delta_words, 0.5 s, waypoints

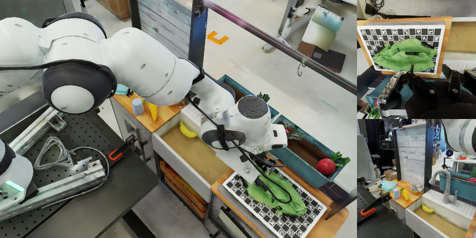R 245 906 423, 21 98 1, -68 14 72, 71. Camera 1044, -1 83 56, 100 1 0

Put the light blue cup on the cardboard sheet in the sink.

R left 184 up 8 away 122 cw 6 tipleft 7 close 1
